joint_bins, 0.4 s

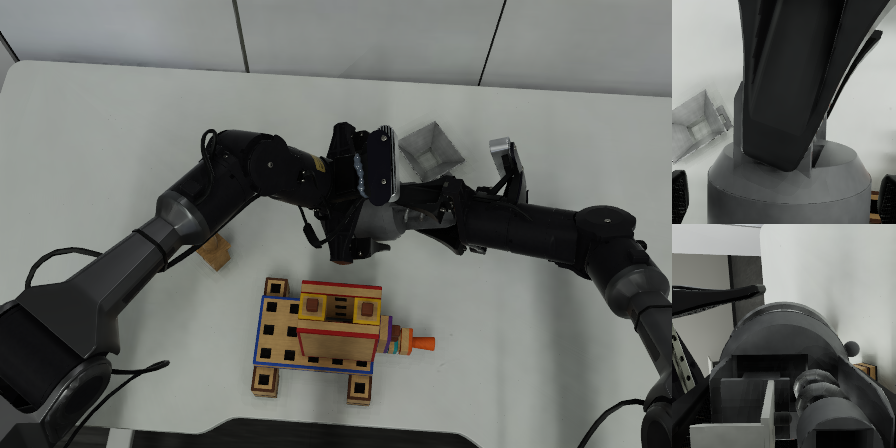R joints 6 103 -62 84 58 -34, 377 -75 213, 28 88 -38, -5 -38 -92, 63. L joints -32 111 -95 -31 50 73, 379 -35 210, 21 -61 -77, -98 -6 -21, 99. Camera 28 -14 943, 40 4 -92, 9 -100 0

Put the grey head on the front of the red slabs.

128 128 128 128 128 128 55 128 128 128 127 128 129 245
